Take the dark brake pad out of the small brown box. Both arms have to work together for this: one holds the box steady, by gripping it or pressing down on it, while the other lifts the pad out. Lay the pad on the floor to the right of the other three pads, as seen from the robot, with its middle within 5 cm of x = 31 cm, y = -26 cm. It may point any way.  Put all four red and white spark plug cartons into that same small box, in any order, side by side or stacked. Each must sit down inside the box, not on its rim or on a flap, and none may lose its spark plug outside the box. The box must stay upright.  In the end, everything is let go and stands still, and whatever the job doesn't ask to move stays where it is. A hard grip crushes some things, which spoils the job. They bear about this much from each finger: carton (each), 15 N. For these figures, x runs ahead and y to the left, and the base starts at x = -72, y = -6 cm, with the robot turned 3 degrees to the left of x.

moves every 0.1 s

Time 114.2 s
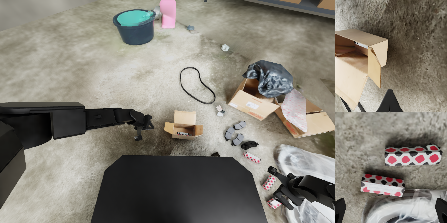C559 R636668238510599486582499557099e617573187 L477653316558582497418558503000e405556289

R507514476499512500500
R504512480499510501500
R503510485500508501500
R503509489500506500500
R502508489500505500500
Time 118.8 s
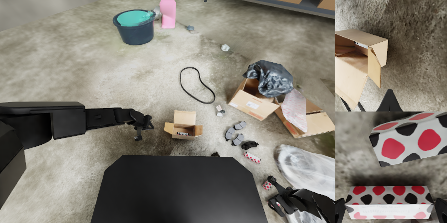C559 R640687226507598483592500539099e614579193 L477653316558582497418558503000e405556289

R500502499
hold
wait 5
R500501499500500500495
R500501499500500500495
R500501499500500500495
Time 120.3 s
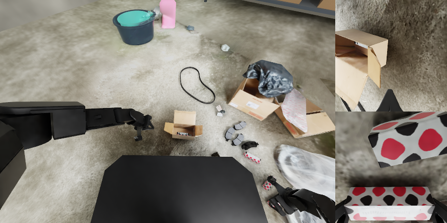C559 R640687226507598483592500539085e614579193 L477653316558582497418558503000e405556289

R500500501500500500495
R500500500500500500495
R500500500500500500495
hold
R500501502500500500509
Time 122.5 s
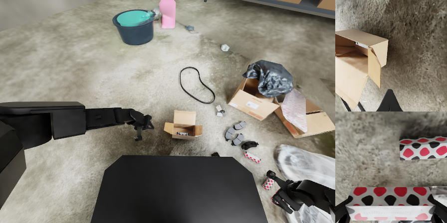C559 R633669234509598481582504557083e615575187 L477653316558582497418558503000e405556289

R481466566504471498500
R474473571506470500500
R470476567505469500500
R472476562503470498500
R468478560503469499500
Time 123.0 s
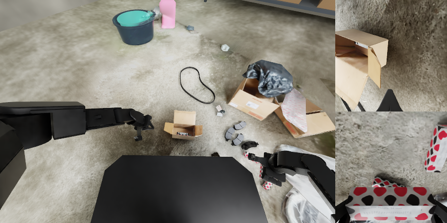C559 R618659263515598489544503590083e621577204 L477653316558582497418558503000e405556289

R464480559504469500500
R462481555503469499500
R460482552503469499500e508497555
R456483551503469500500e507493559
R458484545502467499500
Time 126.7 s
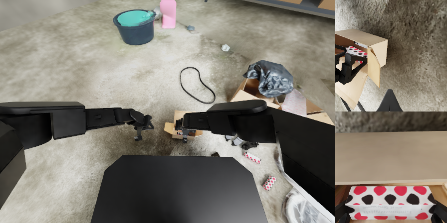C559 R527680327503598519401500514083e563570297 L477653316558582497418558503000e405556289

R497511499
R496507499
R496506500
R496507500
R497508499
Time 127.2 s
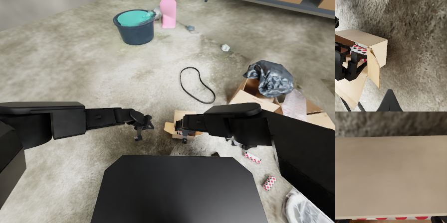C559 R527683327503598519401500514083e560572295 L477653316558582497418558503000e405556289

R497509498
R498507500
R497504500
R497501500
R497500501
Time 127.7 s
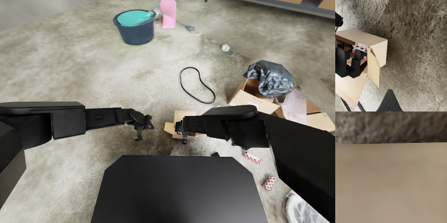C559 R527686326503598519401501514083e558574294 L477653316558582497418558503000e405556289

R497500501
R497500501
R497500500
R498500500
R498500500
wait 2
R499500500500499500514
R499500500500499501512
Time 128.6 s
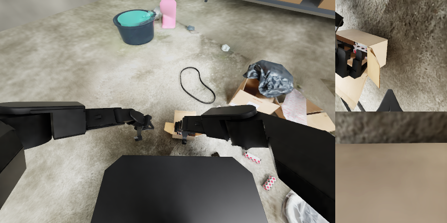C559 R526686326503598519401500513091e557574294 L477653316558582497418558503000e405556289

R499500500500500501507
R503501500
R503501500
R503501500
R501496499
R498490498
R496481495
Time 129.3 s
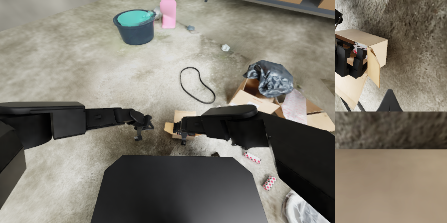C559 R525684324504598519401501512094e559573295 L477653316558582497418558503000e405556289

R498473496
R498461496497500502500
R496454494493500503500
R504444496495504505506
R515439497497509504506
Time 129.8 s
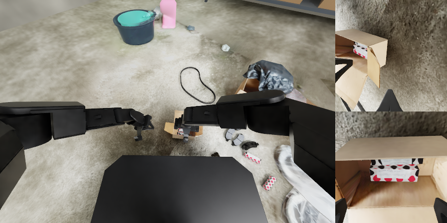C559 R528663321505599512402503518097e574563299 L477653316558582497418558502000e405556289

R535449491497517504500
R545459489499522504500
R555476483499527504500
R560492475498530504500
R561501470497531503500
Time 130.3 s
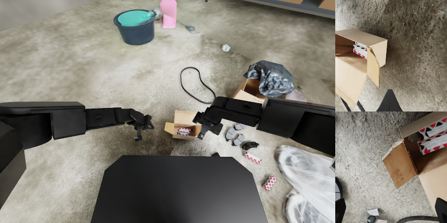C559 R555649314507599508420501559099e606562285 L477653316558582497418558503000e405556289

R562501473498532503500
R562502474499532503500
R564504472500532502500e545496445
R563507468500533501500e540490447
R566507467500532500500
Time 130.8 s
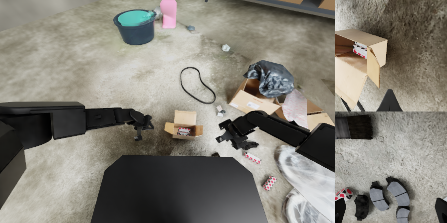C559 R584652299505600503465499594099e627564257 L477653316558582497418558503000e405556289

R562510462499532501500
R564512460498532500500
R562514459498532500500
R565515457498532499500
R563516453498531498500
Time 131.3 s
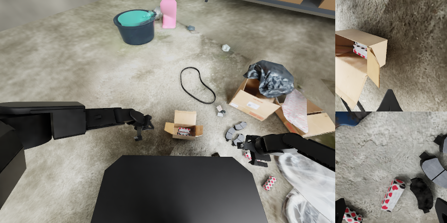C559 R609659280500600501521499598099e638556235 L477653316558582497418558503000e405556289

R562517451498531498500
R558518450499531499500
R559518448499530498500
R553521450498527497500
R549523455498524497500
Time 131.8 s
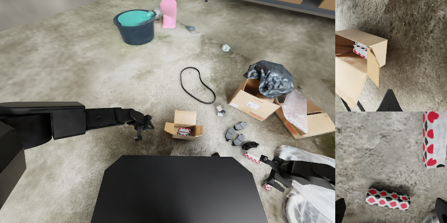C559 R631668256498600501567501575099e641552222 L477653316558582497418558503000e405556289

R537525466499519498500
R529527471499516498500e490519486
R511519482500510500500e492517489
R505509490499505500500
R504501498
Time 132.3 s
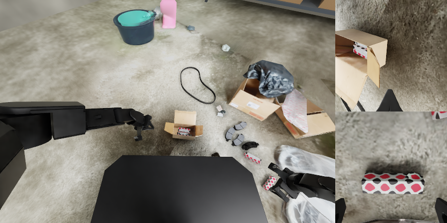C559 R639676247499600500578501562099e639556218 L477653316558582497418558503000e405556289

R506500501
R505500501
R505500502
R503500501
hold
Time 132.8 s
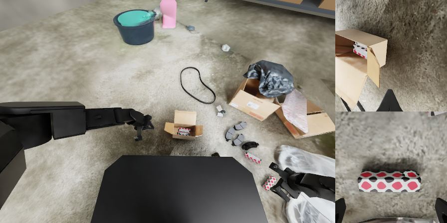C559 R641676247500600500579500562099e639556218 L477653316558582497418558503000e405556289

hold
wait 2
R500507498
R500512497
R499515494
R496513498
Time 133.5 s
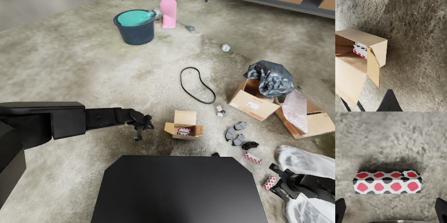C559 R642678246500600501580499560099e637558218 L477653316558582497418558503000e405556289

R496511497
R497511497
R496511497
R495512498
R496509498
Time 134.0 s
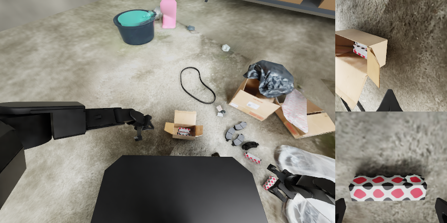C559 R642682246500600501580499560099e636561219 L477653316558582497418558503000e405556289

R496506499
R497504499
R496503499
R495503499
R495504499
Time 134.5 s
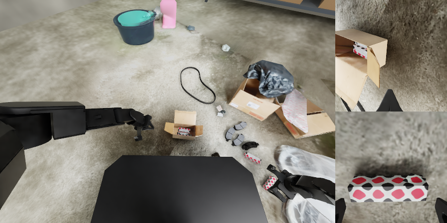C559 R642683245500600501580500560099e635562219 L477653316558582497418558503000e405556289

R495503500
R497502501
hold
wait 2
R500504501
R500507502
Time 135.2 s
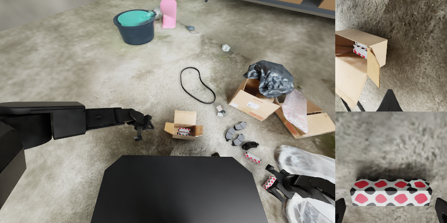C559 R641684246500600501579500561099e635563220 L477653316558582497418558503000e405556289

R500507501
R500507499
R502508498
R501509499
R500506498
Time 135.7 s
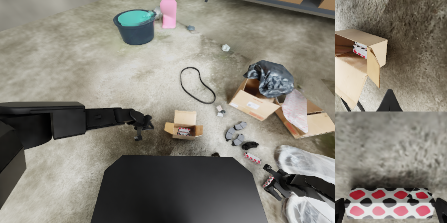C559 R641687246500600501579500561099e633566221 L477653316558582497418558503000e405556289

R501503498
R502501498
R502501498
hold
hold
R501501499500500499495
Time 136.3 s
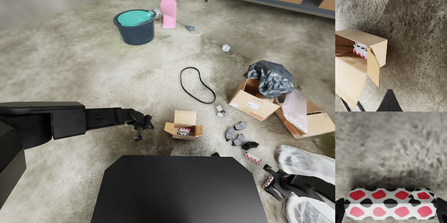C559 R641687246500600501579500561098e633566221 L477653316558582497418558503000e405556289

R500500499500500499495
R499501499500500500495
R498500500500500501495
R499500500500500500495
R499501500500500500495
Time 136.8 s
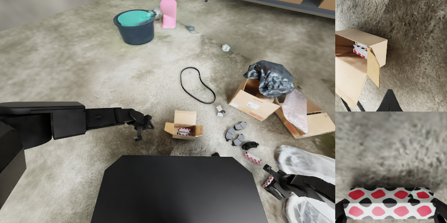C559 R641687246500600500579500561089e633566221 L477653316558582497418558503000e405556289

R499500501500500501495
R500500500500500500495
hold
hold
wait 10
R499495501
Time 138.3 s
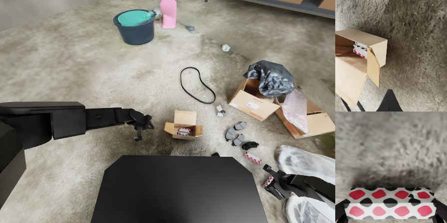C559 R641687246500600500579500561086e633566221 L477653316558582497418558503000e405556289

R500489501
R498478500
R507468500
R501458514501492499500
R488454528501485499500
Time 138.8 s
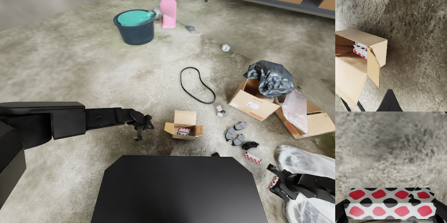C559 R639675247501600498575501566086e638556219 L477653316558582497418558503000e405556289

R471458542503479501500
R464463547503476502500
R460472549502474502500
R460476553502473501500
R459480549502473501500
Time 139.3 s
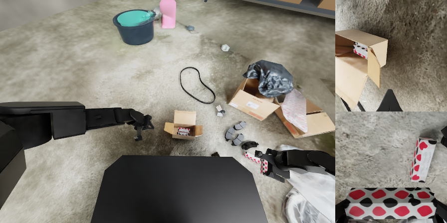C559 R623659268501600499539501592086e641551227 L477653316558582497418558503000e405556289

R456483547502473501500
R447488544501473502500
R442490543502472503500
R443490542502471503500
R445490540501471502500
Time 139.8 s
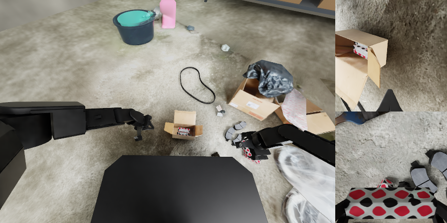C559 R600652288501600499488501599086e635558243 L477653316558582497418558503000e405556289

R442492539501472502500
R439493537501471502500
R439495533501470501500
R439496531501471501500
R438498528500471501500
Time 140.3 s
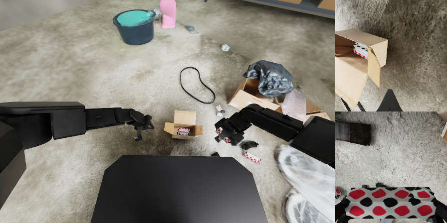C559 R572649305500600500440500580086e621563268 L477653316558582497418558503000e405556289

R439500527500470500500
R441503524500471499500
R445507523501472498500
R447511520501473498500
R448513519501473497500
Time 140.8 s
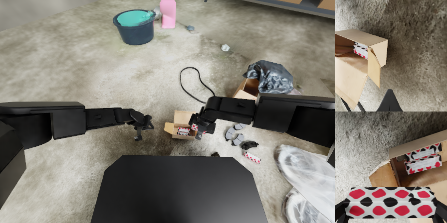C559 R540651314497600499407498538086e596559294 L477653316558582497418558503000e405556289

R458521517501478496500
R468529516501483496500
R483535513501490496500
R492535513502493496500
R501522510502498496500
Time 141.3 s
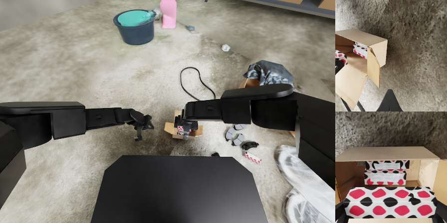C559 R523662320497600500401497512086e573559303 L477653316558582497418558502000e405556289

R507513504501501496500
R506506502
R506504503
R505504503
R505504502
